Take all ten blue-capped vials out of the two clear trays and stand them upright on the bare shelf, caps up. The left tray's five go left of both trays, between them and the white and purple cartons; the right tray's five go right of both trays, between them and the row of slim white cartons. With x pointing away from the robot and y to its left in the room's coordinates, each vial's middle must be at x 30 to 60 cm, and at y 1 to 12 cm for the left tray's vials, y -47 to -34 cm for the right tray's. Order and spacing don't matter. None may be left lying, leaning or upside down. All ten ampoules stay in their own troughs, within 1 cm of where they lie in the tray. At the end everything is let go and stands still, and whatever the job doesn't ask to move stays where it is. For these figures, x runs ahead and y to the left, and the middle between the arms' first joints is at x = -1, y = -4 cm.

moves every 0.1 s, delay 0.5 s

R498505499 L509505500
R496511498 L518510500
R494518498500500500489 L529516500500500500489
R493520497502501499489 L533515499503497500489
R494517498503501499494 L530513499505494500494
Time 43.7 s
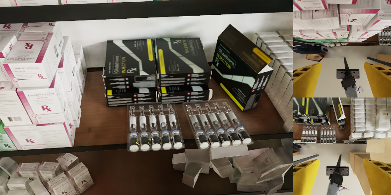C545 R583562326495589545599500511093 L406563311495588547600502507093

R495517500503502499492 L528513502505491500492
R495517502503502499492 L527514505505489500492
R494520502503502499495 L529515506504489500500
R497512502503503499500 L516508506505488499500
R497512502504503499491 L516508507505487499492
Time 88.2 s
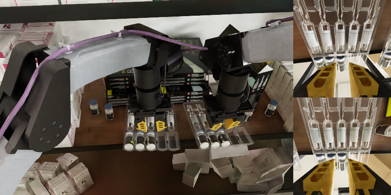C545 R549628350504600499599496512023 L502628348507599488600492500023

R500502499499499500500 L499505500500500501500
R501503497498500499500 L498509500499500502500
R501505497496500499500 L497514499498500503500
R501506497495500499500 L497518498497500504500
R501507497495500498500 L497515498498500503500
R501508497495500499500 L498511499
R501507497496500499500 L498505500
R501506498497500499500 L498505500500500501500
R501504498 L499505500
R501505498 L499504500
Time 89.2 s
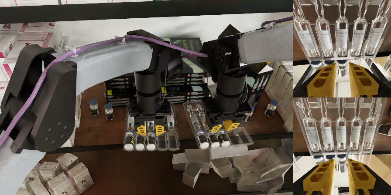C545 R549630350505600496599495513023 L501632347505599485600495500023

R501505497 L499504500
R501505497 L499504500
R500505497 L499504500
R500506497 L499503500
R501505496498500500489 L499502500500500501489
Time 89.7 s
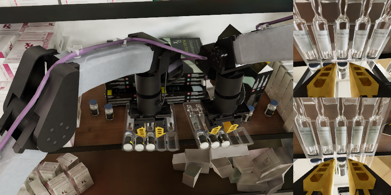C545 R549632350507600493599494513023 L501633347504599484600496500023

R501504496498500500489 L499502501500500501489
R500502496498500500492 L500495502502500499492
R500501497499500501493 L501487502503500498492
R500498498500500501493 L503478504505500497492
R500495498 L504470506506500495490
R499493499502500502490 L504470506506500495490
R499490500504500502490 L504469505506500495490
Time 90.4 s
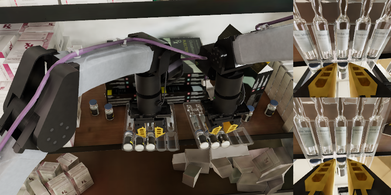C545 R549632350507599493599494513020 L501633347504599484600496500020

R499487501505500503490 L504469506507500495490
R499484502507500504490 L504468506507500495490
R499481503510500504490 L507466507508500494490
R499480504511500504490 L510463509510500493490
R499482504512500504490 L512462510514500492490
R499483505513500503490 L513461512518500491490
R499483505514500502490 L512460514522500491490
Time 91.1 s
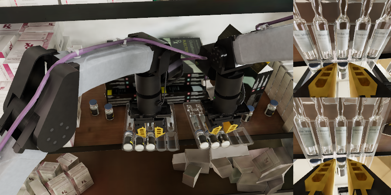C545 R549632350507600493599494513020 L501633347504599484600496500020

R499482507515500502490 L512460515524500492490
R499484508513500502490 L513463515521499493490
R500487507511500502490 L510469513517498494490
R500490504509500502490 L506474511513498495490
R500491502508500502490 L502477506510498496490
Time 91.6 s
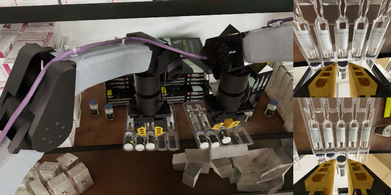C545 R549627350504600502599496513020 L501632348505599488600495500020

R500490502508500502490 L502476505510498496490
R500490503508500502490 L502475505510498496490
R500491503508501502490 L503474505509498496490
R500493504507501502490 L504474505508498496490
R499493504506500502490 L504474505508498496490
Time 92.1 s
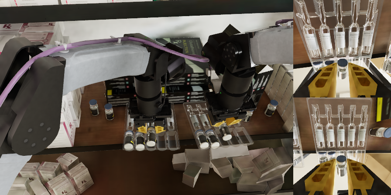C545 R549624350503600509599495513020 L501631349506600500600494497020

R499493504506500502490 L504474505508498496490
R499493504506500502490 L504474505508498496490
R499493504506500502490 L505475505507499496490
R499495503504500501490 L505479505506499496490
R500498502 L504487503503499497490
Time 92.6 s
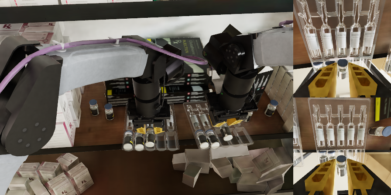C545 R549624350503599510599496513020 L501631349506600502600494497020

R500501501 L503496502
L501502500
L501503500
L501503500
L501503500
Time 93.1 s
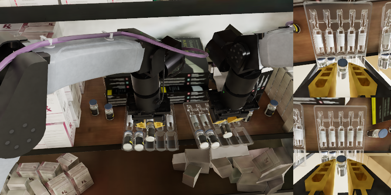C545 R549622351501599516599497513020 L501625350508599508600492498020

L501503500
L501503500
L501502500
L501503500
L501502500
L501502500
L501502500
L501502500
L501502500
L501502500
L501502500
L500502500
L500502500
L500503500
L500502500
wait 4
R506495505504499500490 L500491501506498501490
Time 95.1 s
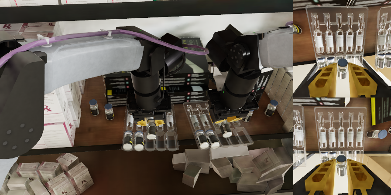C545 R549622351501599516599497513020 L501624350508599509600492499020

R512490510509498500490 L500483503512496501490
R520483515515498501490 L499473504518495501490
R526475521522497502490 L495463505523494501490
R532472525526497503490 L486457511528494501490
R535474527528496503490 L480456519532493500490
R535479527528497503490 L468465524532492501490
R533480527528496503490 L460472528532491501490
R519480525524495503490 L467478525526493500490
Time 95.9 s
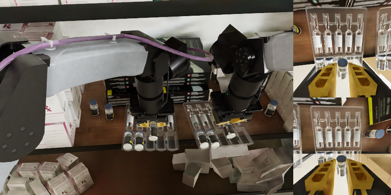C545 R552622351501598520599496513020 L503625349506599515600494500020

R514478527524494503490 L466477527526493500490
R513478527525493503490 L462475530527493500490
R513480524524494503490 L462476526525494501490
R517479525526495503490 L459475526527493501490
R517477528529495503490 L458475527530493501490
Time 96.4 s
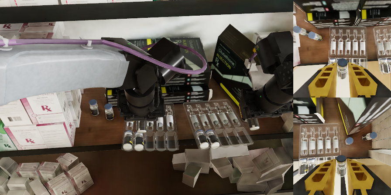C545 R569619355501590543600495508020 L494618351500591542600499503020

R512476525525495502490 L467477521525494501490
R510473526528495502490 L468478522527493501490
R509470528531495501490 L470477523530493501490
R511473527533496501490 L467482519532491502490
R511473527534496500490 L467480520533490502490
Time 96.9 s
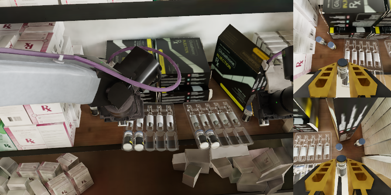C545 R577619359499581558600496507020 L481618356494580560600501509020

R507472528535495500490 L475478520534490501490
R505474527535495499490 L478479519535490501490
R502473525535495499490 L482486516533489501490
R501469524537496498490 L485495511531489502490
R500470520534496499490 L487498506528490502490
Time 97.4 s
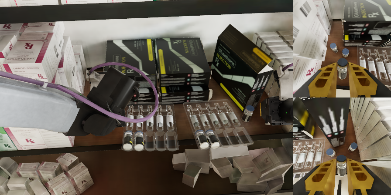C545 R583621361498568573600498504020 L469621360486563576599505515020

R500470516531497499490 L489496502524491500490
R500469514528497499490 L491492499521493499490
R499469513524497499490 L492488498517494498490
R499472511519497499490 L491489497512495498490
R499475508515497499490 L491491495508496498490
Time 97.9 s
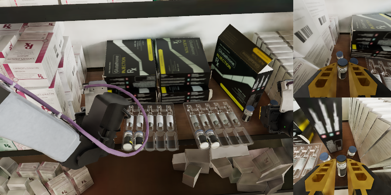C545 R585627364497550587600499504020 L464625365477536590597505523020

R498480506512497499490 L491494494506497499490
R498486504509497500490 L491499493504497500490
R498490503508497500490 L491503493503497501490
R498490503508497500490 L491502493503497501490
R498488504508497500490 L491500493503497501490
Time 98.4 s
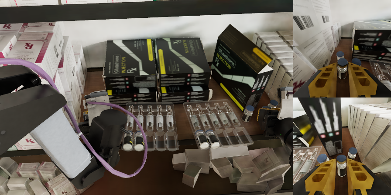C545 R585628366497536593600499503020 L463627366473521594596503527020

R498485504508497500490 L492497493503497501490
R498485504507497500490 L492495494502497501490
R498486504507497500490 L491496494502497501490
R498486504507497500490 L491496494502497501490
R498485504507497500490 L491496494502497501490
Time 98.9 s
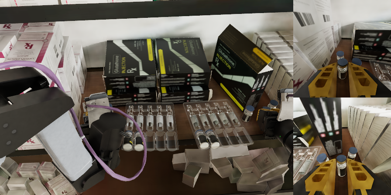C545 R585629366497535594600499503019 L463629366473519594596502528020

R498487504507497500490 L493496495
R499489503505498500490 L496496497
R499493502504498500490 L498496499
R499496501 L499497499
L500498500
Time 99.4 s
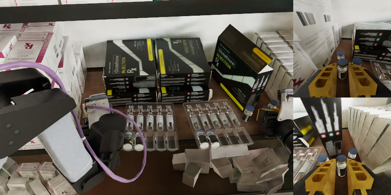C545 R585628366496533594600499504019 L463629366472518594596502529020

hold
R500502500 L501498501
R501502500 L501498501
R501502500 L501498500
R501502500
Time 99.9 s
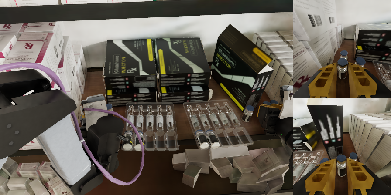C545 R584625367494528596600499507019 L461628364469516594595502531020

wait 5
R499503504 L501499500
R499505509 L501500500
R500506510 L500502500
R501502511 L500504500
R501499508 L500504500
R500498506503501499490 L500505500
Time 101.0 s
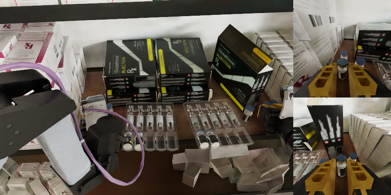C545 R584625367494528596600500507019 L461628364469516594595502531020

R500498505502501499514 L500505500500500499514
R500499504501501499511 L500506500500501500514
R500498503501501499508 L501505498500501500510
R500497502 L502505497
R500491499 L503502494497501499500
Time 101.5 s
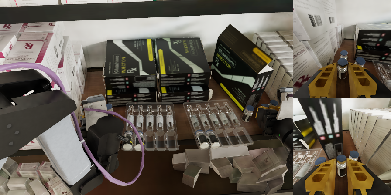C545 R585629368494530595600500507019 L461628364470516594595502530020

R501486497499501498500 L504498491495502498500
R500479490493501498500 L504492486489502497500
R499475484488500498500 L504489483483503497500
R490489480480499498500 L505495482477504497500
R481514477471498498500 L505507482471505499500
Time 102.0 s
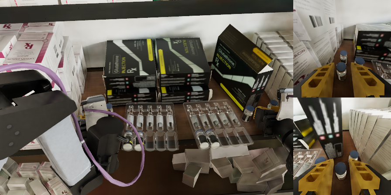C545 R585629369494529595600500507030 L462628364470516594595502530033

R472532478464498499500 L508518484467505501500
R467532478463499498500 L511522484465506502500
R468524478465501496492 L514522483465506501490
R470518477468503495492 L516520481466506500490
R471515475469505494500 L520518481467505499494
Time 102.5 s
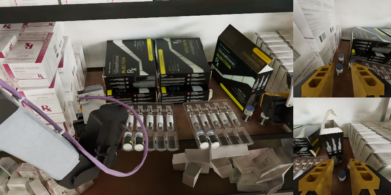C545 R583614367493529595600498508030 L464618359475527593596497526033

R471513473471506494500 L524516480467504499500
R485508477478507494500 L517516483474503500500
R486507478479508493500 L518521482473503501500
R483508477477508493500 L517528481471503503500
R477506479476507493500 L522526483468503502500
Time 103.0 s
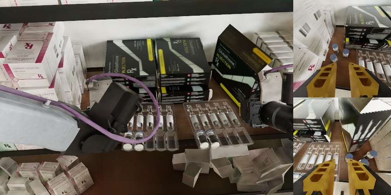C545 R566620362486561578599501517023 L471620357484557581598502519023

R479505480475507493500 L522521484468503501500
R489508480474508492500 L517522482467504500500
R493510479474506491500 L511525482466504501500
R496512479474505491500 L506530482466503501500
R498512479476503492500 L502530484467503502500
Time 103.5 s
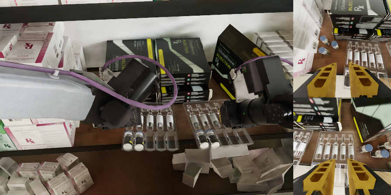C545 R553622356489580559599501517023 L482619354492577564599499512023

R500510480480502493500 L498528484472502503500
R500508480480501494500 L498525484473504503500
R499505481480500495500 L498523485474504502500
R498504483481500495500 L498522488475504502500
R499503482479499496500 L496522487473504501500
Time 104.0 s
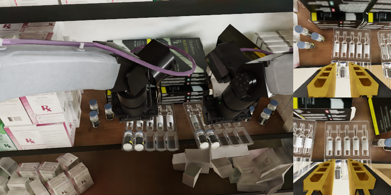C545 R544625354495593537599501512023 L492620353502592539600495507023

R500503480477499495500 L496521486472505501500
R502501480478499496500 L496518484473505501500
R503500479480498496500 L495516483475505501500
R506498478484498496500 L492515482479503502500
R508497480488499496500 L491514483484502503500
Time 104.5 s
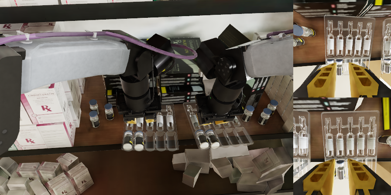C545 R542628354499598520599499511023 L495624352506598517600493504023

R508497481490499496500 L491514485487501504500
R508497483492498496500 L492514488489500504500
R507497485492498496500 L492514490490500504500
R507497487493498496500 L493514491490500504500
R506498489494499496500 L493513492491500503500
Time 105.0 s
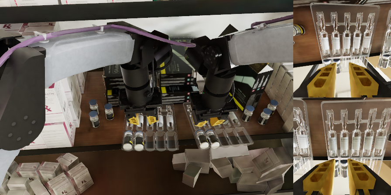C545 R540629353499600505599500511023 L497625352510599499599490500023

R505500490495499497500 L493508494494499503500
R504501492497499498500 L495502496497500501500
R502501496 L498499498
hold
hold
